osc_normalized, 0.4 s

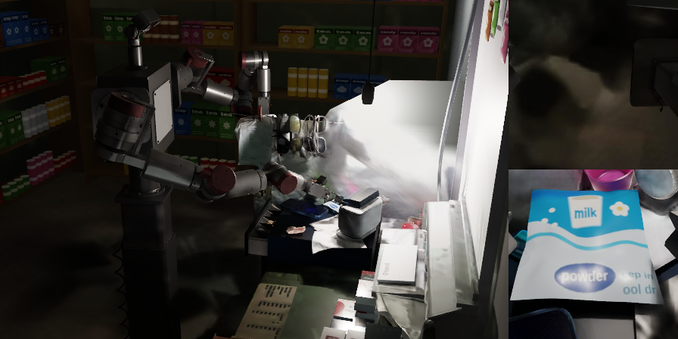R 618 89 46, 64 59 -49, 68 -74 1, 82. L 325 457 127, 2 -3 -100, -1 -100 2, 82. Camera 511 -1776 832, -10 93 -34, 99 10 0

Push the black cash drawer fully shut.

[-0.041, -0.090, 0.038, -0.002, -0.001, 0.000, -0.99, 0.000, 0.000, 0.000, 0.000, 0.000, 0.000, -0.99]
